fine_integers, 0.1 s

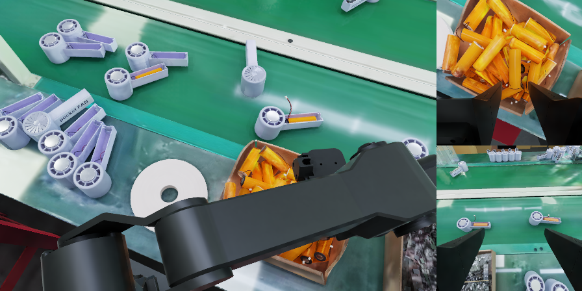R 353 -311 279, 75 0 -66, -1 -100 -2, 86. L 235 103 126, 20 12 -97, 46 -89 -1, 37. Camera 58 190 614, 43 18 -88, 38 -92 0
35266,-31079,27938,-28549,317,-12887,8600,23535,10275,12585,-29701,-7196,-3368,3686

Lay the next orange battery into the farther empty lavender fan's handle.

35266,-31076,27949,-28547,309,-12892,8600,23547,10200,12063,-29669,-7139,-3345,3652
